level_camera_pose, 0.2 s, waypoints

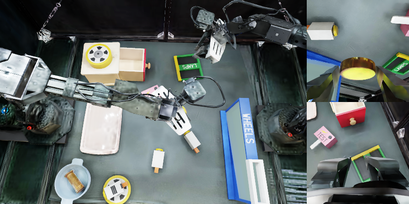R 151 594 423, -57 81 16, 31 3 95, 25. L 78 623 202, 39 89 25, -52 -1 85, 53. Camera 784, -1 93 36, 100 1 0
R538649356443581516531503595025 L520656301539589525448499585053

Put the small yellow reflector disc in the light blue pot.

R525654361437577511521503598017 L510653291540589520455500590012
